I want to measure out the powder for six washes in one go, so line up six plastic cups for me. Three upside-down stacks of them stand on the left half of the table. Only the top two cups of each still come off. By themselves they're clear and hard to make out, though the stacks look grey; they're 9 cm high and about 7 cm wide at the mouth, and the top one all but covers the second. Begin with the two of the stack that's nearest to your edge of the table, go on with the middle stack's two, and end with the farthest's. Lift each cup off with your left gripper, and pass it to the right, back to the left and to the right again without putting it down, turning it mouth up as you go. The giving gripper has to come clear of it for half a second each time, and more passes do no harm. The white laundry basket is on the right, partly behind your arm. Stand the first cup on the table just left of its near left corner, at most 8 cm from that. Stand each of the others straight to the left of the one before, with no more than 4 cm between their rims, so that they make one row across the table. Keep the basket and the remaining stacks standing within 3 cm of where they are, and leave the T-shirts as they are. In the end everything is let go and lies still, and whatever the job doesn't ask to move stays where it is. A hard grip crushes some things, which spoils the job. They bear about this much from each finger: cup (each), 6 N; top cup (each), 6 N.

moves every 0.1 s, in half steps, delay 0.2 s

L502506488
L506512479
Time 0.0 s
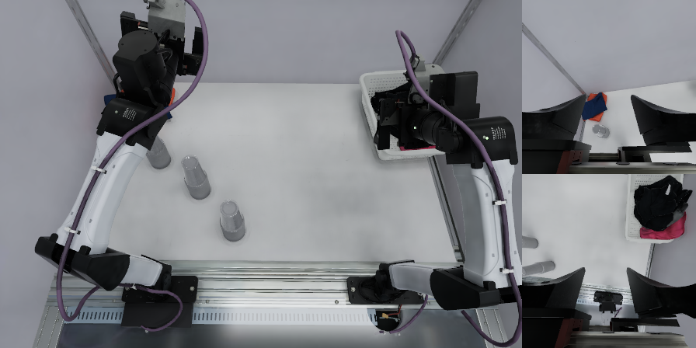C561 R573648360492572569599500511090 L448613397500502600597525500090

L511528449494506499500
L515528417494512499500
L521526384489522496500
L522530364483528495500
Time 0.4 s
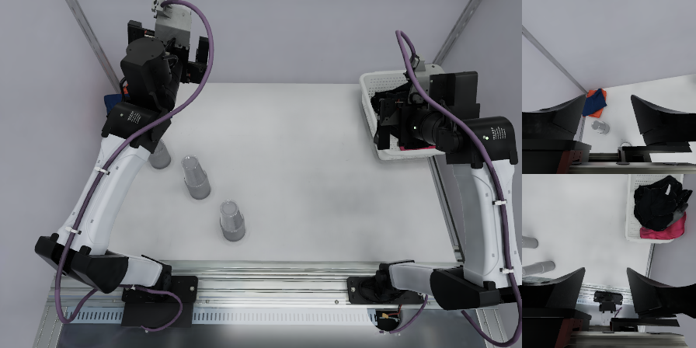C561 R573648360492572569599500511090 L450621394501509600596528496090

L527542361477532494500
L534564364468536494500
L540586369462538497500
L541596371458540499500
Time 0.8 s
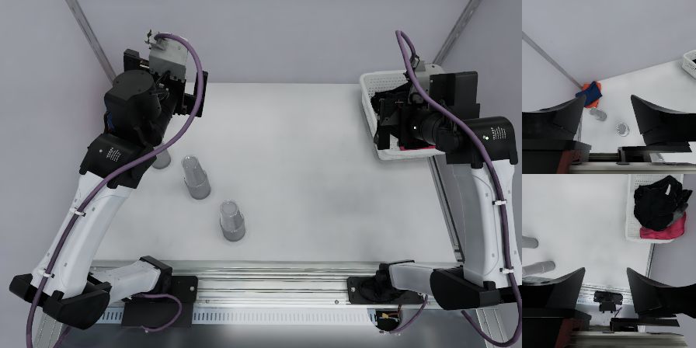C561 R573648360492572569599500511090 L452624373514515598595525482090

L542598369455540500500
L538594367456538498500
L538592367458538499500
L536596368458536499500
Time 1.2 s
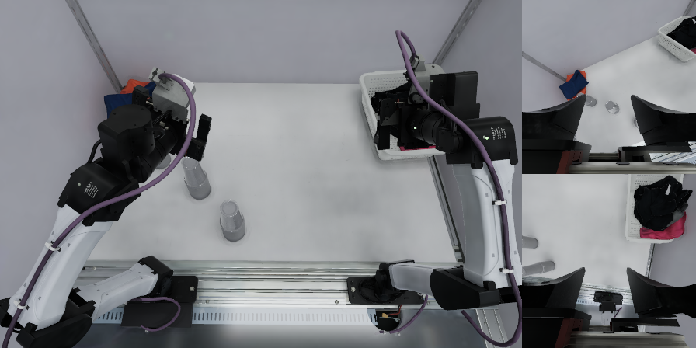C561 R573648360492572569599500511090 L458636355533533589589521459090

L535610382457534500500
L534620398457534500500
L535634429460528499500
L539636450464528498500
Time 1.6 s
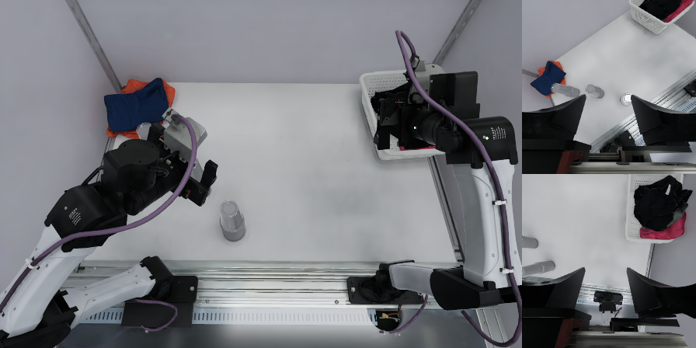C561 R573648360492572569599500511090 L464651337549548573578512439090

L545622476474520495500
L549600497488514490500
L543548510499508486500
L534506512505504483500
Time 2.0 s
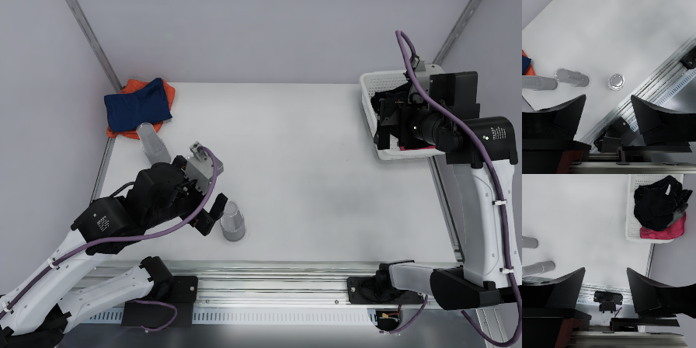C561 R573648360492572569599500511090 L466673330552563558571505430090

L527472511509502481500
L523468510509502483500
L515476505504500487500
L513480504504500489500
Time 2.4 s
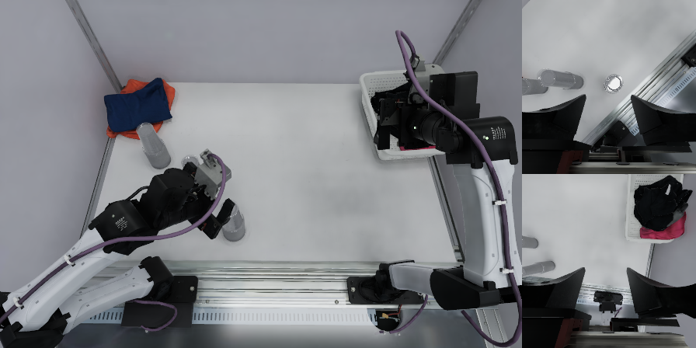C561 R573648360492572569599500511090 L469679331554563556570503429090

L512482502504500489500
L512482502504500491500
L509484504502500490500
L509486504502500490500
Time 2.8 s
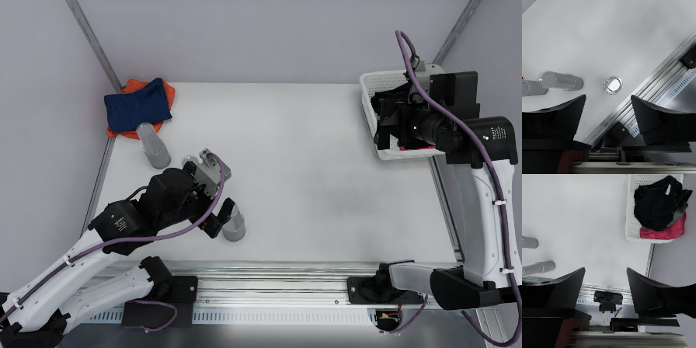C561 R573648360492572569599500511090 L470679331555562556570503429090

L509486504502500490500
L510486502502500490500
L510486502503500492500
L509486504503500492500
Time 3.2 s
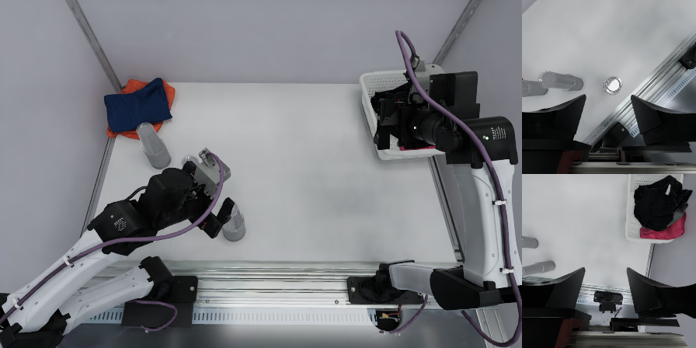C561 R573648360492572569599500511090 L470679331555561556570502429090

L509486504503500492500
L509486504503500492500
L509486504503500492500
L509486504503500492500
L509486506503500492500
L513498506503500492495
L517510509503500492495
L525536510503504492495
L530554514501504492495
L536560517504506491495
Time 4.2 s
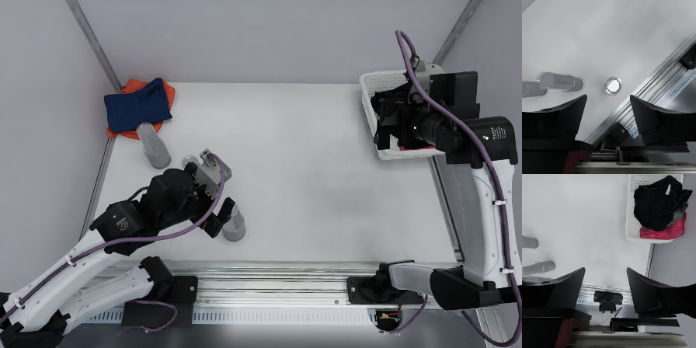C561 R573648360492572569599500511090 L471682332555562556570502429085

L541556520506506489495
L543548520508506487495
L545544522508504487495
L540518517509504485495
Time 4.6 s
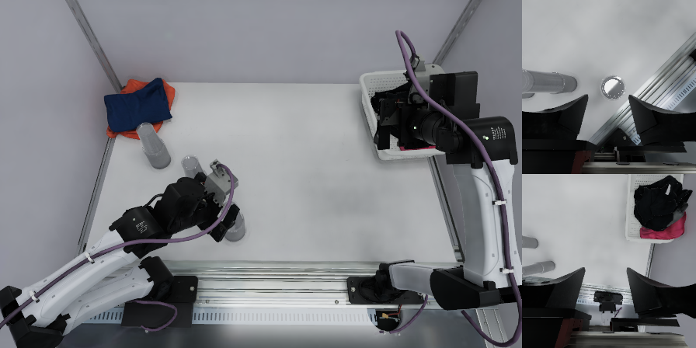C561 R573648360492572569599500511090 L473696333555564554569501428079

L532496514508504487495
L526478513509504485495
L523476510508502487495
L517482505506502491495
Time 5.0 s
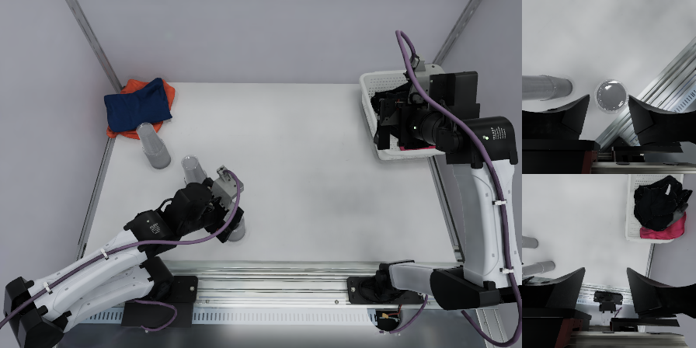C561 R573648360492572569599500511090 L475701334556563554569501427073

L513486504503502492495
R493504505503502507500 L514488502503502494495
R484506507506506513500 L512488502503502494495
R473508513510508522500 L512488502503502494495
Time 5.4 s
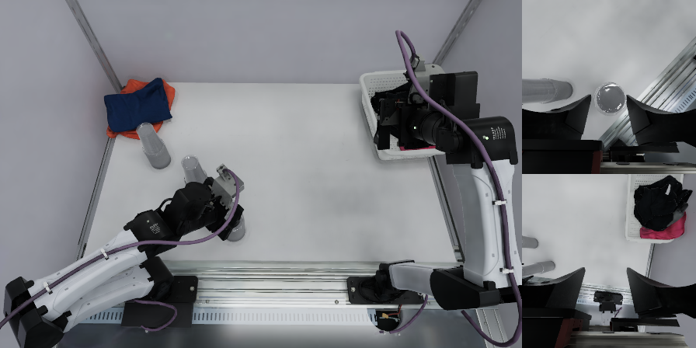C561 R573648360492573568599500511090 L476700335557561555568501427066

R464498520517512529500 L512488502503502494495
R452490528524514539500 L512488502503502494495
R443488533526514545500 L512488502503502492495
R436490537527516552500 L511488504503502494495
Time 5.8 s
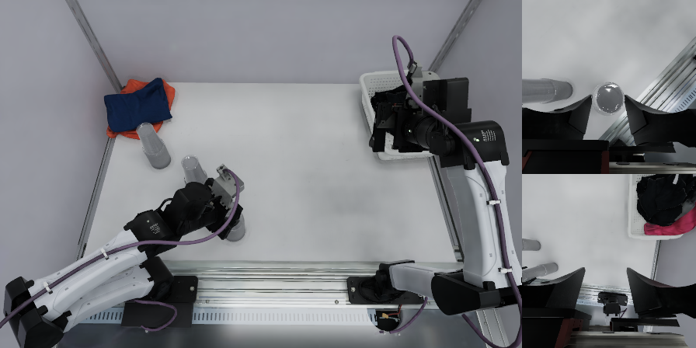C561 R571653361491572569600508505090 L476700334557561554568501427060

R429490542529516556500 L509490504503502494495
R425486545530516562500 L508492501501502496495
R422482549531514566500 L506494501501502496509
R420478551530514570500 L504482499
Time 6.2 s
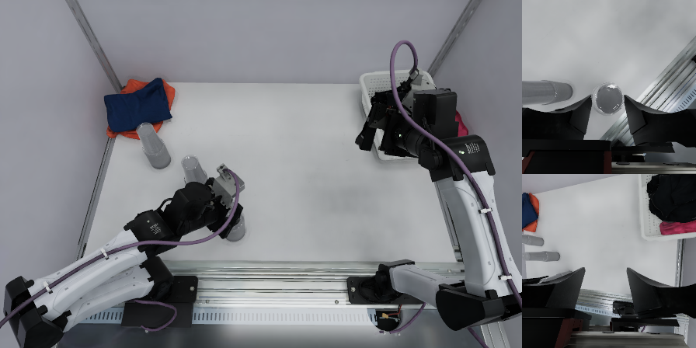C561 R563658364483565574596528498090 L477699335558560555568501427059

R416476550529512574500 L504470499
R414472550527508576500 L502448498
R414470550527506578500 L502426498
R414466548524504580500 L502408498
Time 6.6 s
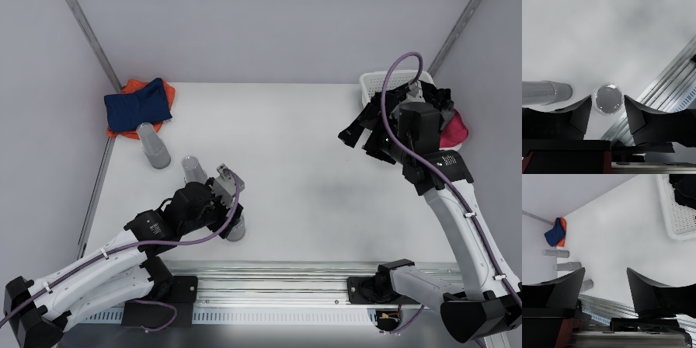C561 R553664369472554580584554492090 L477698335558560555568501427059

R415462546524502580500 L501408496
R415460544522498579500 L497398493
R417460544521496577500 L497386493494500501500
R420466540517492574500 L505398507487492481500
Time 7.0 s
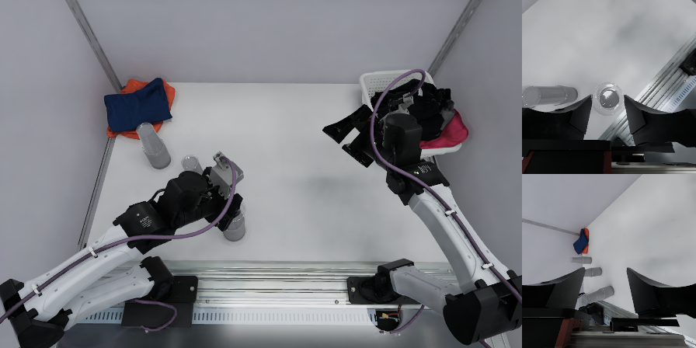C561 R543668375461540583562578492090 L478683336560557556568501427059

R422464537516490572500 L513420521478484464500
R429460532516488568500 L519460532468478450500
R432456527517488564500 L529472542464474439500
R439454522516486560500 L548466547468476429500
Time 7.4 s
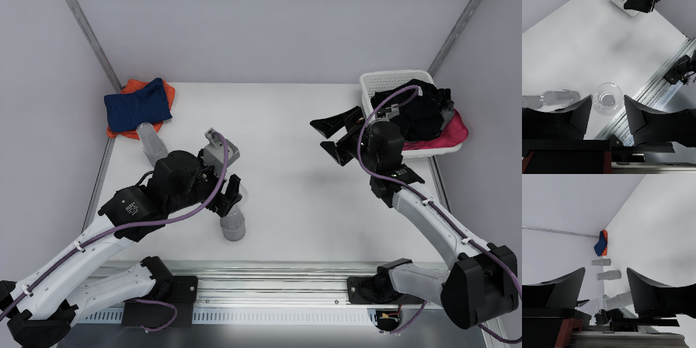C561 R533672381451527583536593491090 L478670340562554557573489432059

R442454516514486555500 L556468551469478423500
R451454512514486547500 L558472553469478421500
R457458504513486541500 L557472557472476420500
R470458499513490531500 L555466559474474420500
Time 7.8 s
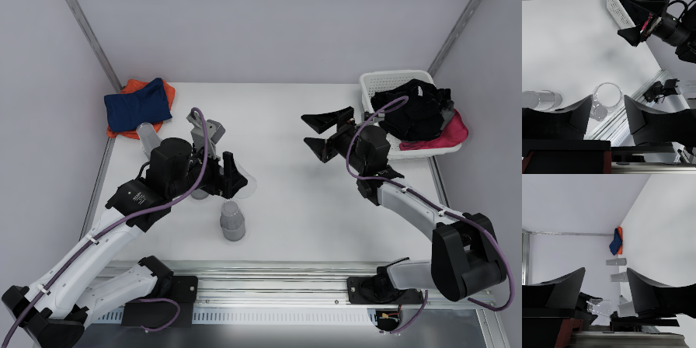C561 R526673386445514582514599492090 L483670348567543560574456448059

R479460494512492523500 L550462560476472419500
R485464491512494514500 L547458565478470419500
R487470492510494510500 L543458567478468419500
R489478492507494507500 L538456570478466419500
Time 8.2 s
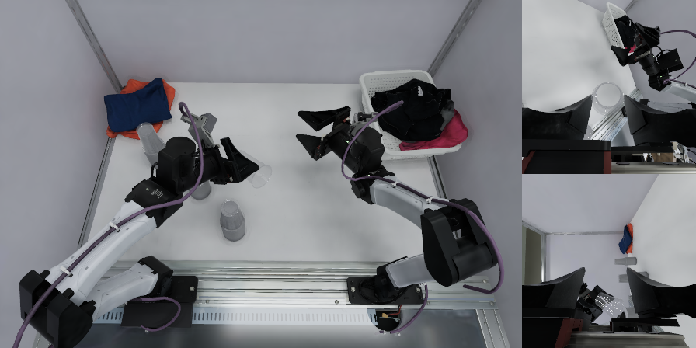C561 R524670387442507581504600495090 L490671355571530564560427468059

R489482492505494505500 L534454571478464419500
R489484492505494505500 L530446570478464417500
R489484492505494505500 L532440569480464417500
R489484492505494505500 L532440571483468426500
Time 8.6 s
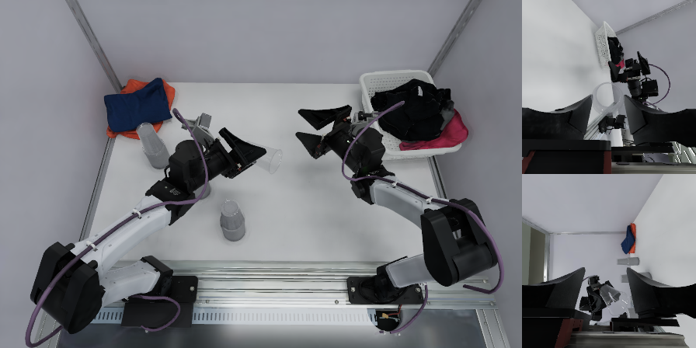C561 R524669387442505581503600496090 L496672365567518572536408489059

R489484492506494503500 L531446575486470432500
R489484492506494503500 L516460556492478452500
R489484492506494503500 L506462536502484466500
R489484492506494503500 L499446518510490475500
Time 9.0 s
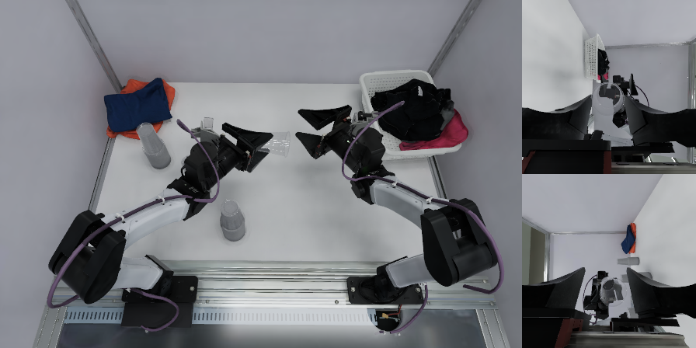C561 R523669387442505581503600495090 L502674374560511579511401505059

R489484492506494503500 L498446510513494482500
R491484492506496503500 L499462506508496489500
R493486495506496503500 L499472504505498493500
R496488497506498503500 L499478504505498495500
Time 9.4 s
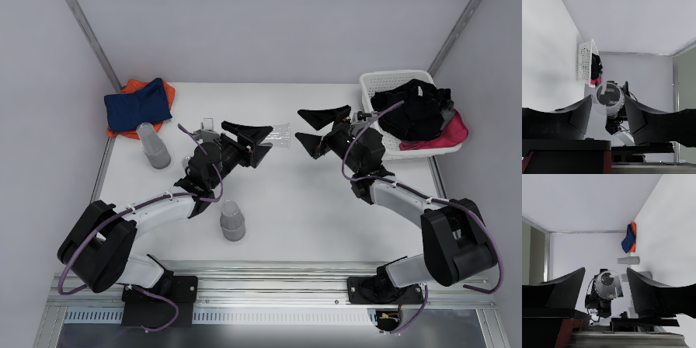C561 R523669386440505580503600496090 L502670376558505581503400503059

R498490500 L501478504505498495500
R500492500 L501478504505498495500
R500494500 L499478504505498495500
R500496500 L501478504505498495500
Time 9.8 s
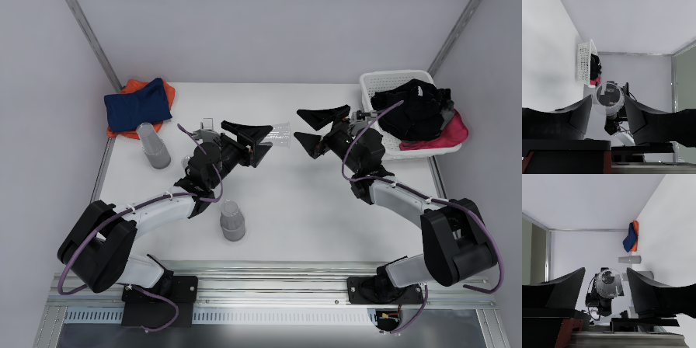C561 R522668386440503580502600498090 L502670376558505581503400503059

L501478504505498495500
L501478504505498495500
L501478504505498495500
L501480504505498495500
L501480504505498497500
L502484502
L502486502
